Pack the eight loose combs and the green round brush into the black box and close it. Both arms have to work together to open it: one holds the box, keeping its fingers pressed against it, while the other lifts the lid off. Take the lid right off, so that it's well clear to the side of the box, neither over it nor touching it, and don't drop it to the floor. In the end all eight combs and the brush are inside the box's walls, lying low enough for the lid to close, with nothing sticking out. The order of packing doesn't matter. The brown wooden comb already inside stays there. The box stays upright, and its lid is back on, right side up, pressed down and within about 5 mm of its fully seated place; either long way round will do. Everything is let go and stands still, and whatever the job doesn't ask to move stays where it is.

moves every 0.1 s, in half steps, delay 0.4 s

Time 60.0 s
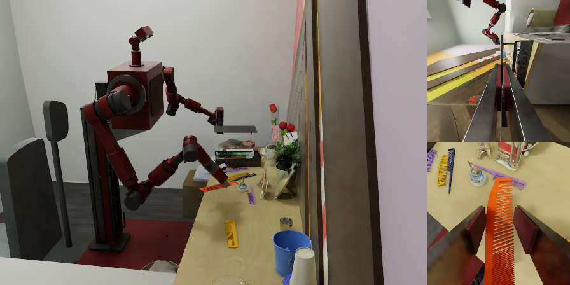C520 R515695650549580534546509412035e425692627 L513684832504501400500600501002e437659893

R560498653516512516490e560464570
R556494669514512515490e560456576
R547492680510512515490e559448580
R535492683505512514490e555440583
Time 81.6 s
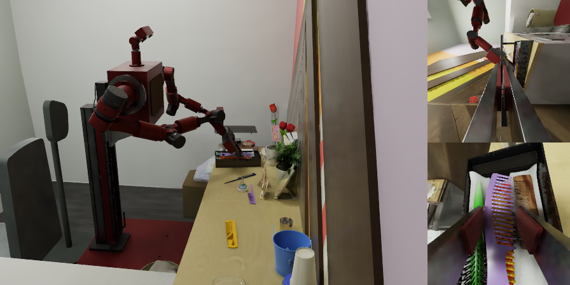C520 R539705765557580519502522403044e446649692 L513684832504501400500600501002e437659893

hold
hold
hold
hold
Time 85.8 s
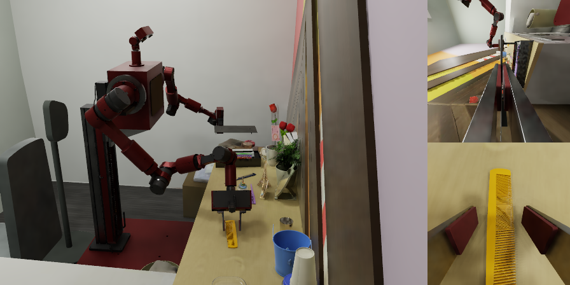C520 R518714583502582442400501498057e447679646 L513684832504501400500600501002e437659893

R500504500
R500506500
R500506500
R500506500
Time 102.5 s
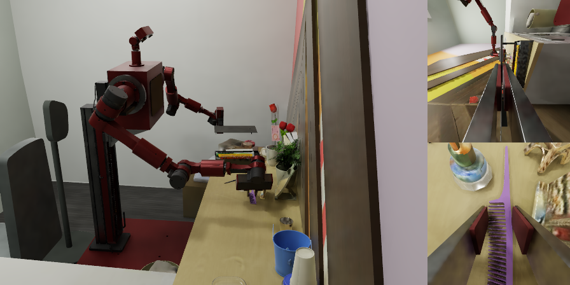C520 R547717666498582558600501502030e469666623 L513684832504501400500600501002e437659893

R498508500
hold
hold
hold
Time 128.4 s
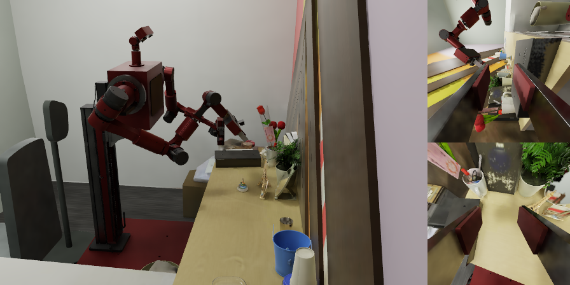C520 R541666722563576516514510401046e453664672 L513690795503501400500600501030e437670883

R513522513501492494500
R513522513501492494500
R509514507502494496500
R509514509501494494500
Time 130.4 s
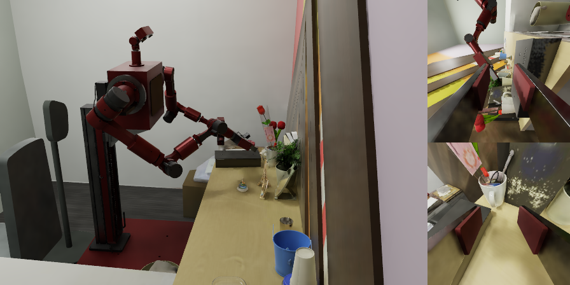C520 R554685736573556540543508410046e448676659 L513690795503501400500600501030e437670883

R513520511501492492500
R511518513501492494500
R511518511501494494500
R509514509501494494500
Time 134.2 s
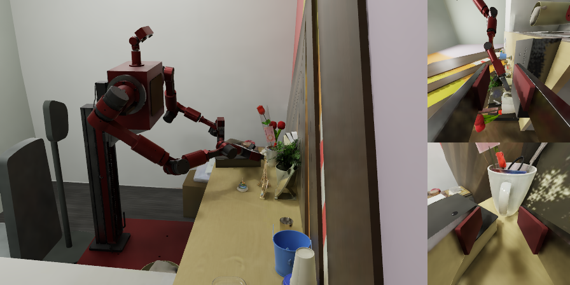C520 R565701747572540557562501421046e456675651 L513690795503501400500600501030e437670883

R505500506
R505500506
R503500506
R505500506
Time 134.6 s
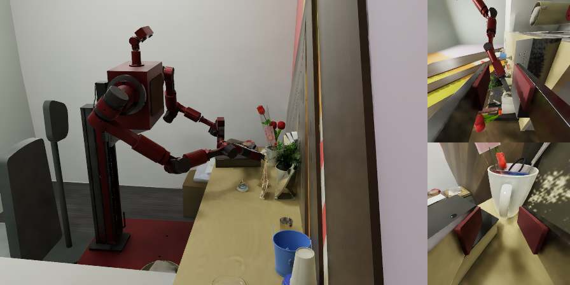C520 R566700748572540557562501421046e457674651 L513690795503501400500600501030e437670883

R505500506
R505500506
R505500506
R504500504
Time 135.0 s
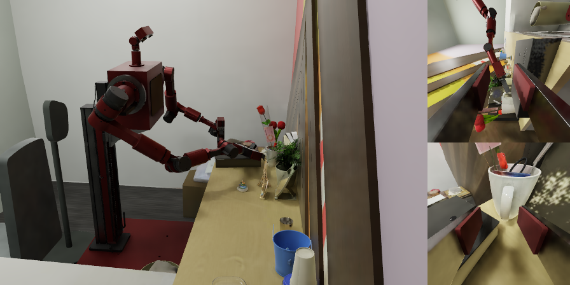C520 R567701749572540557562501421046e457673652 L513690795503501400500600501030e437670883

R501500506
R499500506
R499498506
R501500506
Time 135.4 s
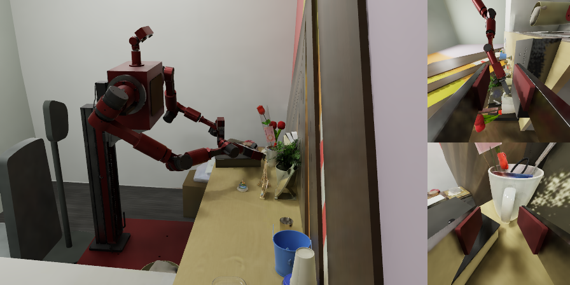C520 R568701750572540557562501422046e458671653 L513690795503501400500600501030e437670883

R501500508
R499500506
R499500506
R499500506
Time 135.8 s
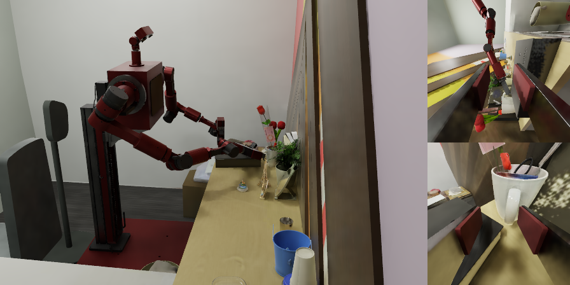C520 R567701752572540557562501422046e458671654 L513690795503501400500600501030e437670883

R499500506
R499500506
R499500506
R499500506
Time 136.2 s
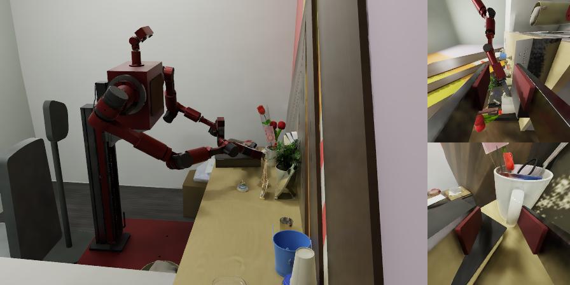C520 R567701753571540557562500422046e458670656 L513690795503501400500600501030e437670883

R499500506
R499500506
R499500506
R499500506
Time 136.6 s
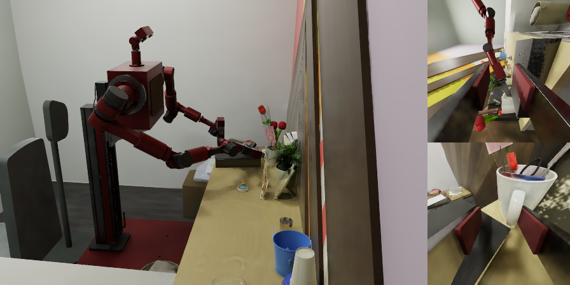C520 R567701754571540557562500422046e458670656 L513690795503501400500600501030e437670883

R499500506
R499500506
R499500508
R499500508
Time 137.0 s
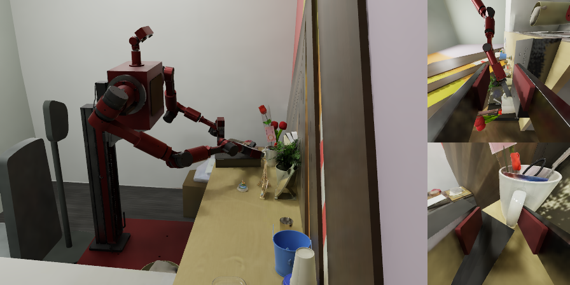C520 R566701755571540557562500422046e458670658 L513690795503501400500600501030e437670883

R499500506
R501500506
R501500506
R499500506
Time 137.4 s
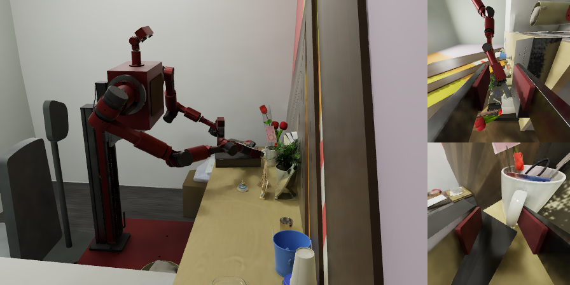C520 R566701757572540557562500422046e458669659 L513690795503501400500600501030e437670883

R499500508
R499500508
R499498506
hold
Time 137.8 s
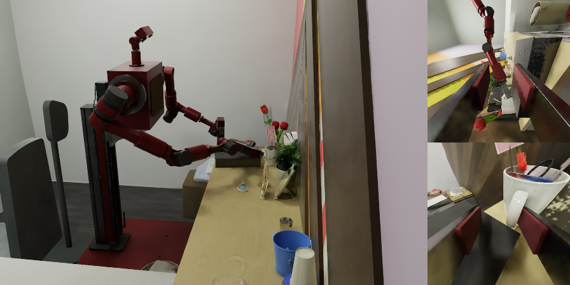C520 R566701758572540557562500422046e458669660 L513690795503501400500600501030e437670883

R500500504
R501500506
R499500508
R499500508
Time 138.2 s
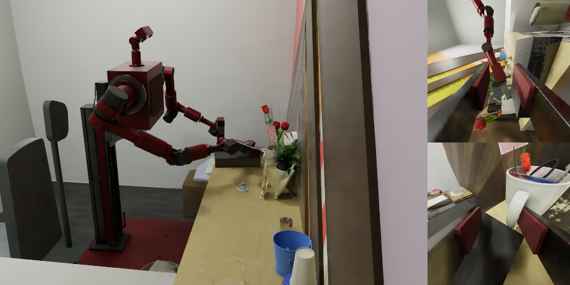C520 R566701759572540557562500422046e458668661 L513690795503501400500600501030e437670883

R501500506
R501500506
R499500506
R499500506
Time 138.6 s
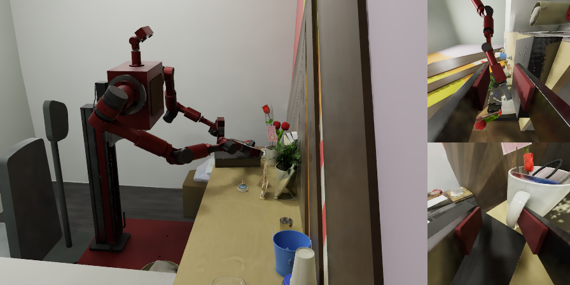C520 R565701761571540557562500422046e458667662 L513690795503501400500600501030e437670883

R501500508
R501500506
hold
hold
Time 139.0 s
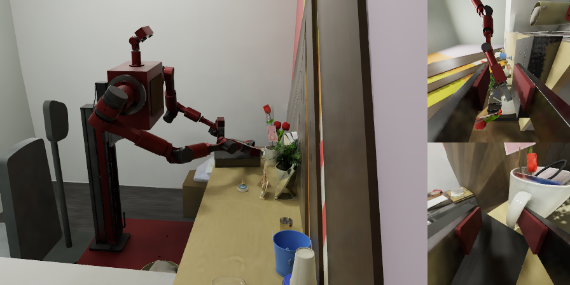C520 R565701762572540557562500422046e458667663 L513690795503501400500600501030e437670883

hold
hold
R493498491
R486494481
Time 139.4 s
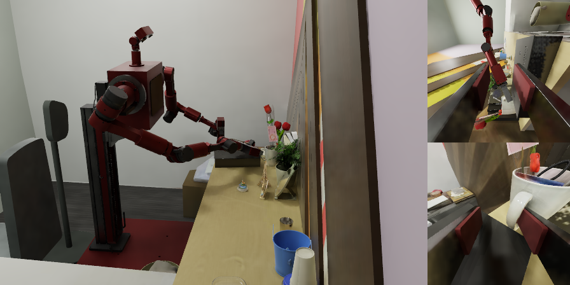C520 R565701763571540557562500422046e458666664 L513690795503501400500600501030e437670883

R488498481
R479478474
R466456463
R461454458
R462454460
R464452460
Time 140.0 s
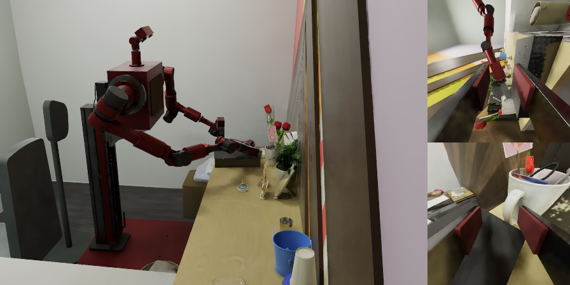C520 R563699759571540557562500422046e455670661 L513690795503501400500600501030e437670883

R464452460
R479474476
R495496494
hold
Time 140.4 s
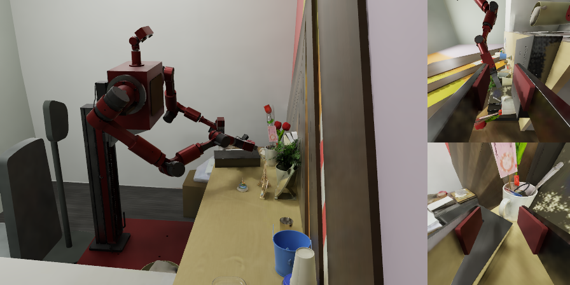C520 R556689752572540557562500422046e450677655 L513690795503501400500600501030e437670883

hold
hold
hold
hold
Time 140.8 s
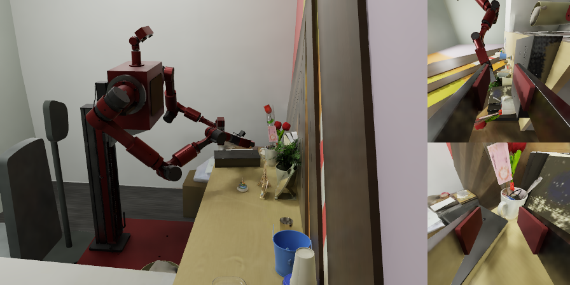C520 R551682747572540557562500422046e447680652 L513690795503501400500600501030e437670883

hold
hold
hold
hold
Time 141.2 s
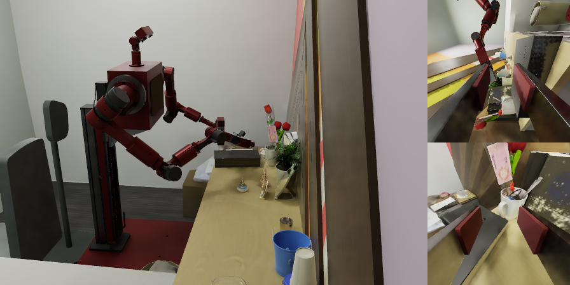C520 R551682747572540557562500422046e447680652 L513690795503501400500600501030e437670883

hold
hold
hold
hold
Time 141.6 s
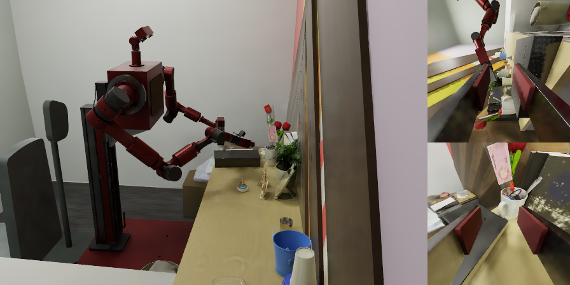C520 R551682747572540557562500422046e447680652 L513690795503501400500600501030e437670883

done
